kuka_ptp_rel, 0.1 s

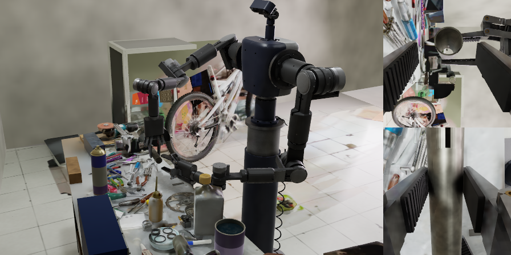R joints -23 104 43 -40 32 105 129, 535 -75 111, -3 -15 -99, -100 1 3, 30. L joints -89 -96 105 -90 -83 50 -1, 518 18 107, 42 -91 -1, 0 -1 100, 55. Camera 994 1675 901, -32 -88 -34, -94 35 0

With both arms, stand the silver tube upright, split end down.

R: GRIP(23.0)
L: PTP_REL {A1 -0.41, A2 0.72, A3 1.60, A4 0.28, A5 -1.04, A6 -1.75, A7 -0.08}
L: GRIP(55.8)
